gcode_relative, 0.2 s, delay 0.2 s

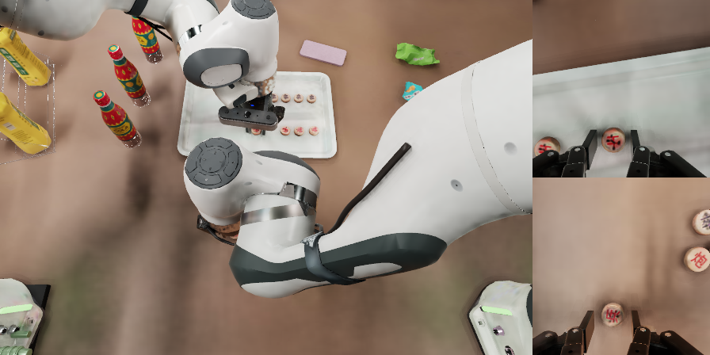R 169 54 27, 0 0 -100, 1 -100 0, 42. L 445 12 20, 0 0 -100, 15 99 0, 39. Camera 0 0 700, 41 -2 -91, 0 -100 2

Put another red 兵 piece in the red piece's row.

T1 G91 G1 X-0.3 Y0.2 Z-7.5 A-0.1 B-0.1 C4.2 S41.3
T2 G91 G1 X-5.2 Y11.5 Z14.2 A0.7 B-1.4 C4.5 S41.3
